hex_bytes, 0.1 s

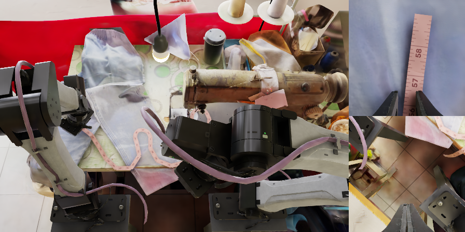R 38 538 146, -29 96 4, 72 19 67, 0. L -338 813 404, -36 91 18, 46 1 89, 15. Camera 835, 1 88 48, 100 -1 0

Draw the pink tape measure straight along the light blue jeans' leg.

800800800800800800FFF7FF802805800800800E55
